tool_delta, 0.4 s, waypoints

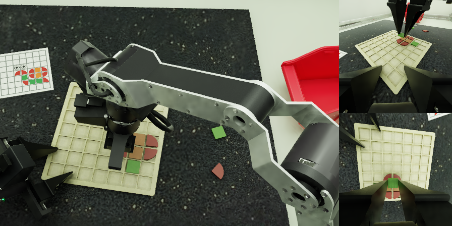R -26 645 268, -5 100 6, 12 -6 99, 24. L -141 676 222, 64 58 51, 59 5 -80, 54. Camera 691, 9 89 44, 100 -10 0

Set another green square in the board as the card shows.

R528490514500499499492 L471508497499487494499
